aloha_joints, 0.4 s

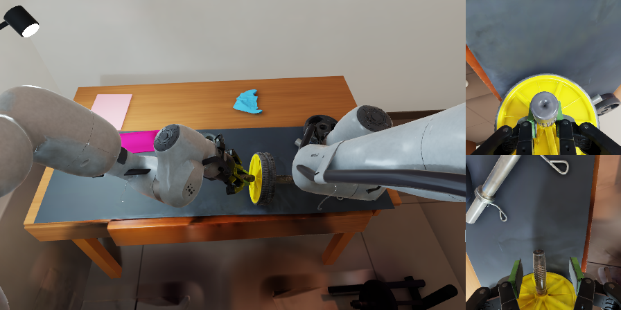R joints 13 1 -3 -149 16 166 82, 506 -225 126, 28 10 -95, -96 -4 -28, 64. L joints 24 34 -49 -135 13 183 -115, 523 -29 90, 25 -50 -83, 96 4 26, 25. Camera -2 -2 859, 63 1 -78, 0 -100 -1
[0.416, 0.598, -0.853, -2.355, 0.230, 3.193, -2.005, 0.29, 0.225, 0.023, -0.055, -2.596, 0.285, 2.905, 1.434, 0.73]

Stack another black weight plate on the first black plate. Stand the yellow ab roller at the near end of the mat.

[0.634, 0.817, -0.977, -2.368, 0.290, 3.229, -1.834, 0.00, 0.225, 0.023, -0.055, -2.596, 0.285, 2.905, 1.434, 0.73]
